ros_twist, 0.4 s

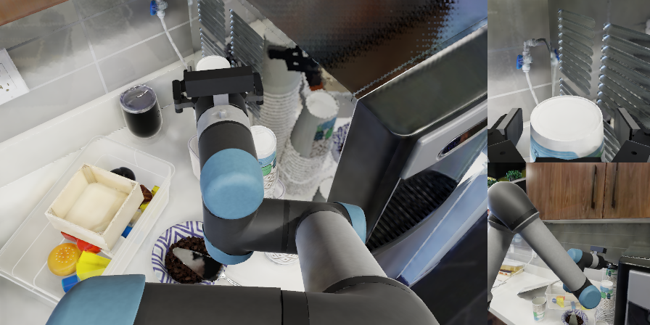R 633 -281 341, 86 -44 -26, -45 -89 0, 74. Camera 145 -5 895, 46 -32 -83, -57 -82 0

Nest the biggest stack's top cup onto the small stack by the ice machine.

twist: {linear: {x: 0.014, y: -0.007, z: -0.004}, angular: {x: 0.00, y: 0.00, z: 0.00}}
gripper: {position: 0.074}
